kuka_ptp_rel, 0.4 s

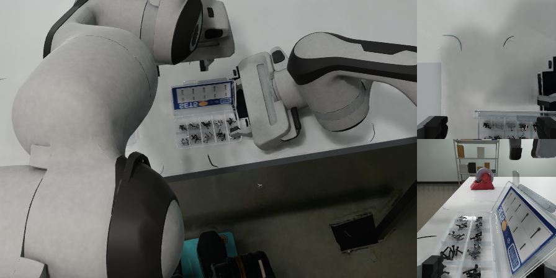R joints -40 79 53 -93 12 143 -68, 657 -77 20, 3 88 -48, 100 -4 -1, 77. L joints -13 53 -7 -73 7 125 25, 713 17 116, 1 0 -100, -3 -100 0, 78. Camera 122 71 905, 48 -9 -87, -18 -98 0

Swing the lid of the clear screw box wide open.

R: PTP_REL {A1 -0.22, A2 -0.56, A3 0.20, A4 -0.50, A5 0.11, A6 0.01, A7 0.25}
R: GRIP(78.0)
L: PTP_REL {A1 -0.02, A2 2.48, A3 0.06, A4 -1.41, A5 0.44, A6 3.76, A7 -0.41}
L: GRIP(77.5)
